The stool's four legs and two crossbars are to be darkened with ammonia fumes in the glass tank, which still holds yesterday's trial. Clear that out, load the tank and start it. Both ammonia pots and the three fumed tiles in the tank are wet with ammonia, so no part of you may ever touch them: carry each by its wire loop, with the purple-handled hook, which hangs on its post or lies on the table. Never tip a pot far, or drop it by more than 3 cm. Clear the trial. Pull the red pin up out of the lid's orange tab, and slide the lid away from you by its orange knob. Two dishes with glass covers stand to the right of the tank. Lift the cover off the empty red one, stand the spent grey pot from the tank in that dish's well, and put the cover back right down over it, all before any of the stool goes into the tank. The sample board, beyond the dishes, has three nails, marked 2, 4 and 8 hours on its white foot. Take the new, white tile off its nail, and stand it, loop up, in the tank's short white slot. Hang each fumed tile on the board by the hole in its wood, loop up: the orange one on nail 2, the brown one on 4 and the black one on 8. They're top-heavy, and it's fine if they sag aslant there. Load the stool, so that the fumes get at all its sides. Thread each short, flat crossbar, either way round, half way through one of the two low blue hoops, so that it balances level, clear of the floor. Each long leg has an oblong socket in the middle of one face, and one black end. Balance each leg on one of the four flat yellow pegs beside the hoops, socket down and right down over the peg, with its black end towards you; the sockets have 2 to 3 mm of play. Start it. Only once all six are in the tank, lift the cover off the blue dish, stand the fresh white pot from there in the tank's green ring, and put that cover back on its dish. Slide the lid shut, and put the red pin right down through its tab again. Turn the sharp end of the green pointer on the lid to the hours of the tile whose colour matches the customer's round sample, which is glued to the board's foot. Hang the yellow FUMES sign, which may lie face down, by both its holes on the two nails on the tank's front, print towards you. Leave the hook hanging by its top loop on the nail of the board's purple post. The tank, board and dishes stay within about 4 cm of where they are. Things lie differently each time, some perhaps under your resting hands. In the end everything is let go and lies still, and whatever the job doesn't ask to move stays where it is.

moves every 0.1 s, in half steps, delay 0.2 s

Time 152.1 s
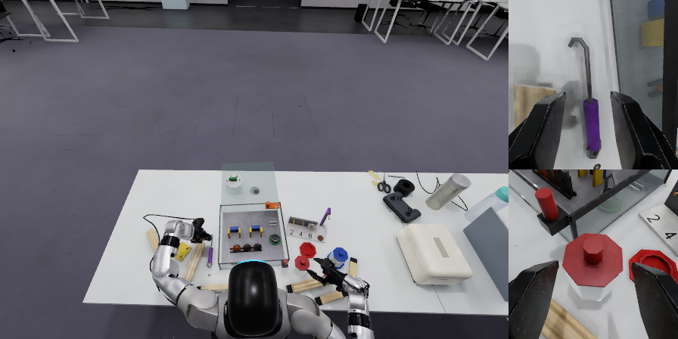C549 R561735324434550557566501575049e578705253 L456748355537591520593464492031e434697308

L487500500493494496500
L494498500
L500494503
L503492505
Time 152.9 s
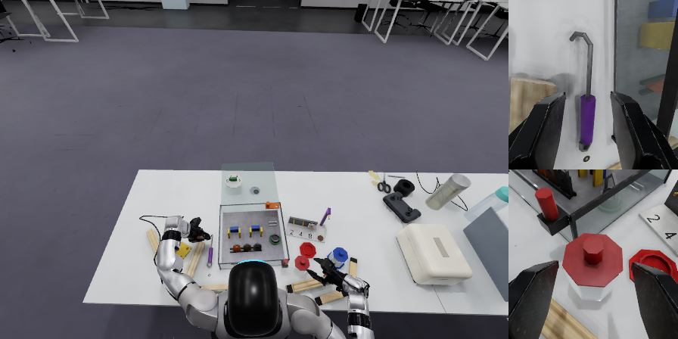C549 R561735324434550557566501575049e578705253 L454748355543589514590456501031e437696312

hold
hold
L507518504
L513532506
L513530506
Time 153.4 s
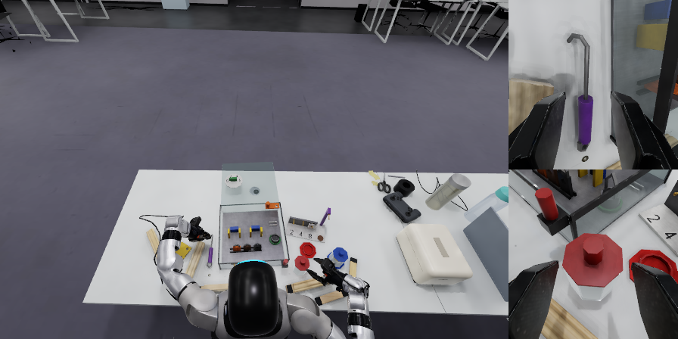C549 R561735324434550557566501575049e578705253 L455748355543589515590456500031e437695312

L513526506
L512526505500500497500
L512526505
L506524502
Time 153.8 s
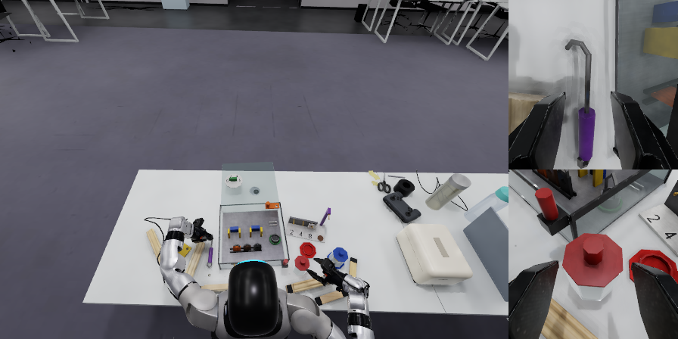C549 R561735324434550557566501575049e578705253 L457753356543589515590456500031e439698313

L500520500
L503518500
L504520498
L503516497
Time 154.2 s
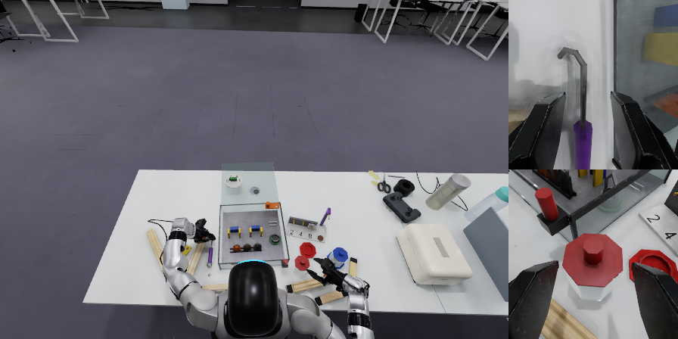C549 R561735324434550557566501575049e578705253 L459756357545588515589455500031e440700314

L501516498
L504516501
L503516500
L500512497
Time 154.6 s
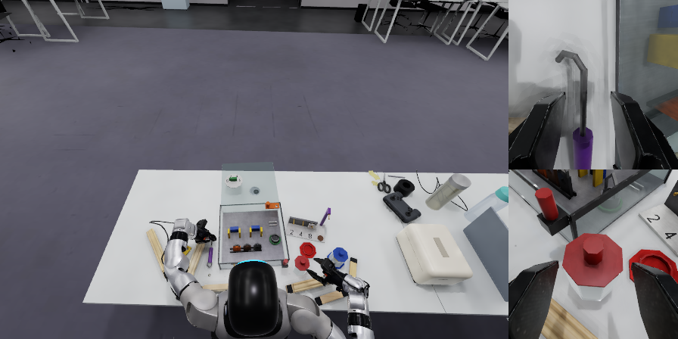C549 R561735324434550557566501575049e578705253 L460758357545588515589455500031e441700314

L497508495
L498506496
L498506496
L498506496
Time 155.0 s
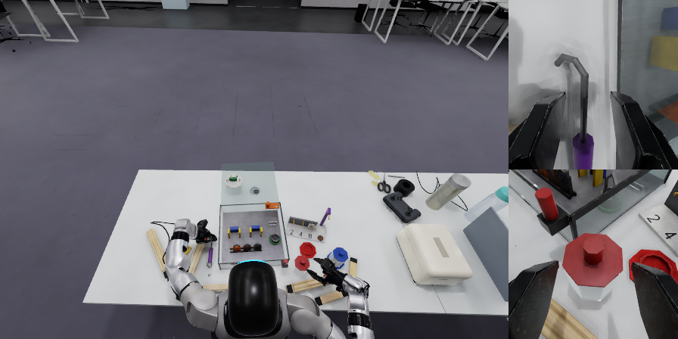C549 R561735324434550557566501575049e578705253 L460759357545588515589455500031e441701314

L500504497
hold
hold
L501500498501500498469
L500500500501500498469
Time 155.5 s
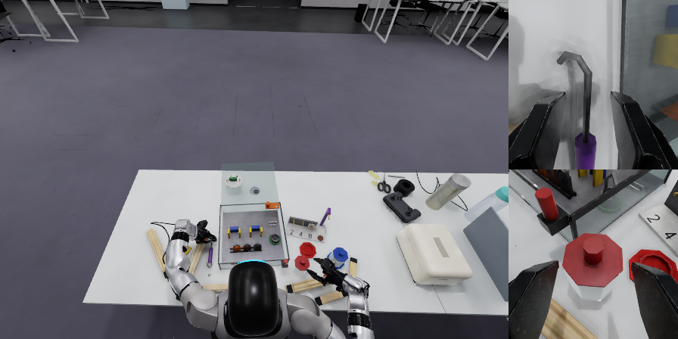C549 R561735324434550557566501575049e578705253 L460759357544588515589455500031e441701314

L502498501501500498484
hold
hold
hold
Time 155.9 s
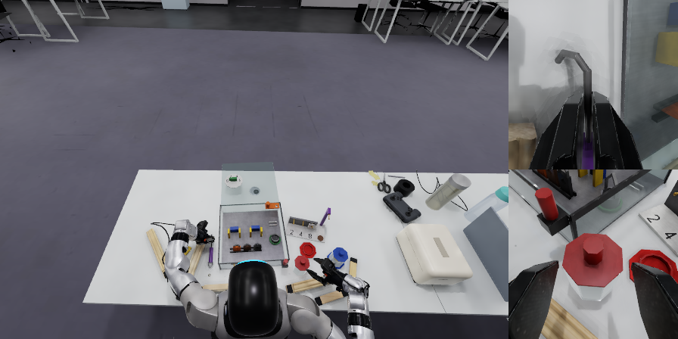C549 R561735324434550557566501575049e578705254 L460760357544588515589455500004e441701314

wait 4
R482494511508488491489 L500478500
R466488524517478483489 L500460500
R457486532522470477494 L501446498
R457488532524470475500 L505444497
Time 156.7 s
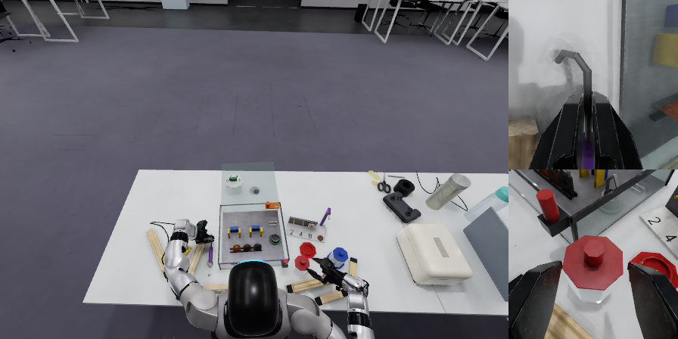C549 R560734325434550556563497578042e578705255 L459758357544589515590455500004e441701314

R457490532524470475500 L506442505508512509497
R456492533525472474500 L508440515514522517497
R460494532524474475500 L512438529520526523497
R461496530524476475500 L509442536522524524497
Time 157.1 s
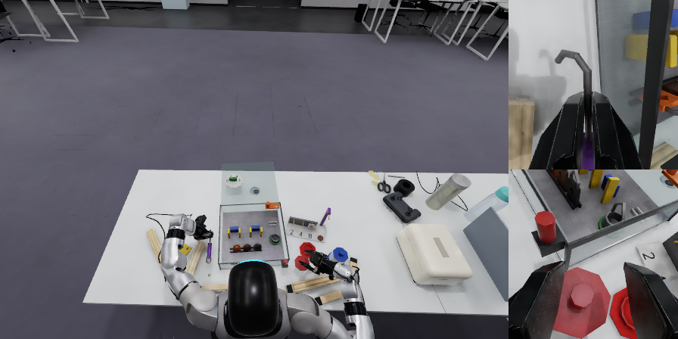C549 R552731331431552551546477586039e581706261 L460747358542589516591458496004e440696314

R472498521517484483500 L504460529516516519497
R472498521517486483500 L508462533514514517497e521460515
R472498523520486483500 L513458543518512518497e530456518
R472496523520484483500 L512460544518510518497
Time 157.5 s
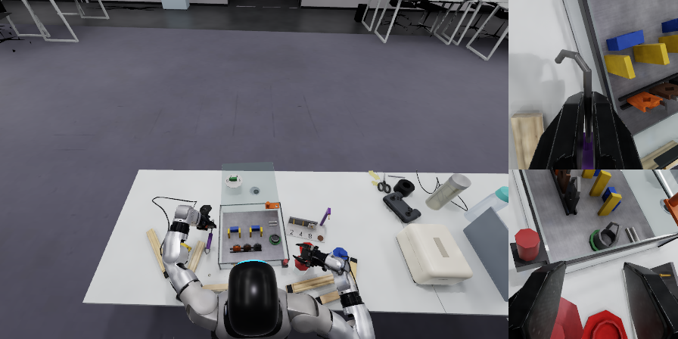C549 R546730336432554549530460587039e583706267 L463736364535591523593470479004e442689317

R472498523518484482500 L520466544518510516497
R471496525521486478500 L522462551521510515497
R472498523520488480500 L517462551524506515497
R471500522520488480500 L522464551525504516497
